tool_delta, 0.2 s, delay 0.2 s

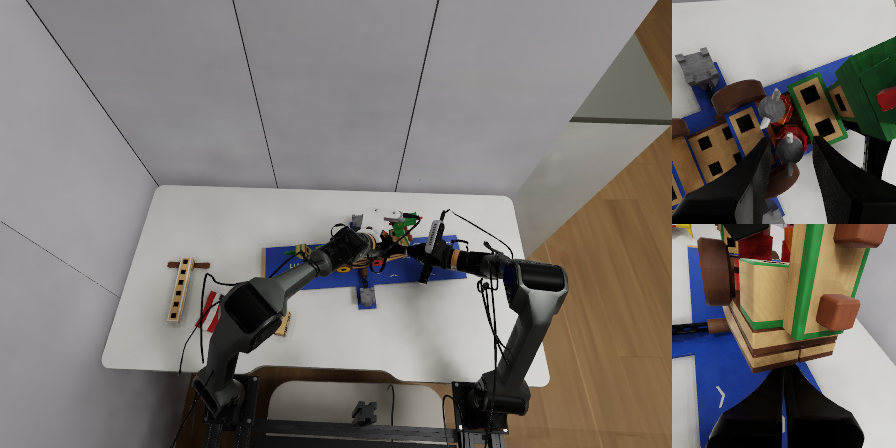R 196 1002 468, -83 41 39, 31 -23 92, 0. L 120 926 450, 42 82 40, 90 -30 -32, 33. Camera 1089, 0 88 48, 100 0 0

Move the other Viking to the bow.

R500500500500500500500 L502487458500499491518
